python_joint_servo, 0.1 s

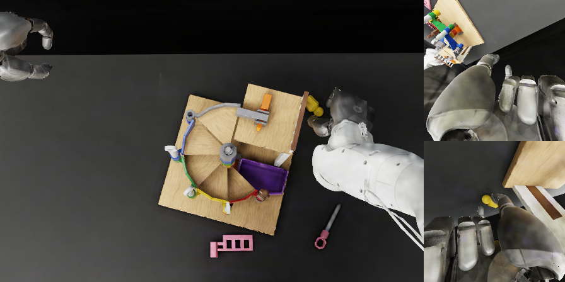R joints 97 -15 -63 70 -19 -43 -25, 535 -205 30, 18 17 -97, -68 73 0, 34, tips -51 -73 197, -47 -115 197, -26 -77 96, -8 -80 90, 10 -86 79. L joints 122 -56 -44 73 -71 8 9, 566 331 251, 3 -26 -97, 99 12 0, 28, tips -47 77 194, -45 113 194, -25 79 99, -6 81 93, 14 87 84. Camera 260 33 1030, 20 0 -98, 2 -100 0
right.servo_j([1.698, -0.264, -1.098, 1.220, -0.336, -0.747, -0.438])
right.gripper.move(0.034)
right.move_thumb(-0.051, -0.073, 0.197)
right.move_index(-0.047, -0.115, 0.197)
right.move_middle(-0.026, -0.077, 0.096)
right.move_ring(-0.008, -0.080, 0.090)
right.move_little(0.010, -0.086, 0.079)
left.servo_j([2.130, -0.973, -0.774, 1.273, -1.241, 0.145, 0.158])
left.gripper.move(0.028)
left.move_thumb(-0.047, 0.077, 0.194)
left.move_index(-0.045, 0.113, 0.194)
left.move_middle(-0.025, 0.079, 0.099)
left.move_ring(-0.006, 0.081, 0.093)
left.move_little(0.014, 0.087, 0.084)

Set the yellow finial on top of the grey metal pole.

right.servo_j([1.702, -0.228, -1.143, 1.208, -0.263, -0.755, -0.397])
right.gripper.move(0.036)
right.move_index(-0.047, -0.114, 0.197)
left.gripper.move(0.030)
left.move_thumb(-0.047, 0.077, 0.193)
left.move_index(-0.045, 0.112, 0.194)
